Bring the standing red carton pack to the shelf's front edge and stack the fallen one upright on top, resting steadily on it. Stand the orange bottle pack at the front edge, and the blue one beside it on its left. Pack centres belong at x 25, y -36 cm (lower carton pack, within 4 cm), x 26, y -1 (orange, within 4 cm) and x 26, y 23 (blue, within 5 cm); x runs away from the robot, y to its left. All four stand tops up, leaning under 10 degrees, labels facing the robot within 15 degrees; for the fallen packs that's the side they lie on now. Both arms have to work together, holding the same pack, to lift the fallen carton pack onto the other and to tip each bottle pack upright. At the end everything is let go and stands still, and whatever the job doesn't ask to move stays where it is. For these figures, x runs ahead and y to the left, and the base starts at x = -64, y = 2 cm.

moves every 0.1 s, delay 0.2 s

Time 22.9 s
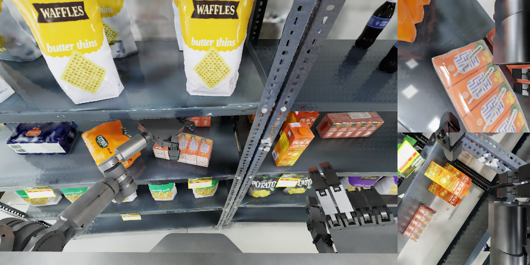C550 R590630305509534594477592469096e644610243 L477661368493600499495501600133e422611266 E500550

L499503502497500502500
L500503502497500502500
L501503501497500501500
hold
hold
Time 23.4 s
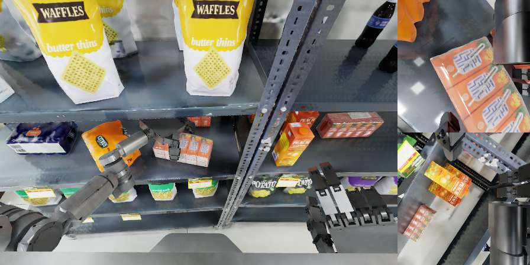C550 R590630305509534594477592469096e644610243 L477663369491599492495508600133e420609270 E500550

L500500500500500500460
L500500500500500500460
L500500500500500500460
L499501500500500500460
L499501500500500500462
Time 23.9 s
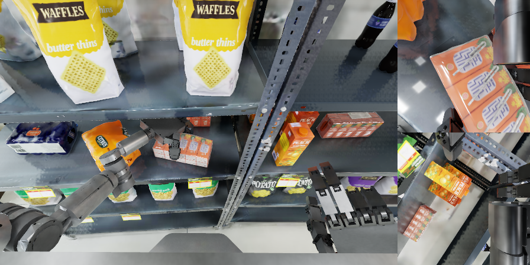C550 R590630305509534594477592469096e644610243 L477663368491599491495509599093e420609271 E500550

L500501500500500500472
L500501500500500500476
L500501500500500500478
L500500500500500500478
L500500500500500500479
